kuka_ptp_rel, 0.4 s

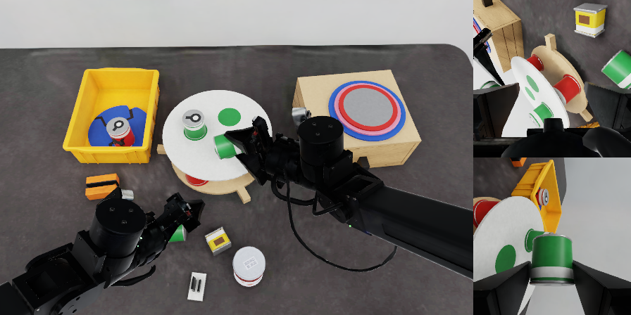R joints 33 92 50 23 -20 82, 363 4 185, 54 78 -32, 18 27 95, 43. L joints -43 59 31 -7 -4 -70, 246 86 135, 62 -50 -60, -19 65 -74, 75. Camera 6 -3 734, 51 0 -86, -1 -100 -1

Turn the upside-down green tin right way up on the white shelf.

R: PTP_REL {A1 1.83, A2 2.87, A3 8.65, A4 -11.89, A5 8.75, A6 -13.67}
R: GRIP(0.0)
L: PTP_REL {A1 4.54, A2 5.54, A3 6.82, A4 -11.20, A5 4.89, A6 -9.99}
L: GRIP(76.1)
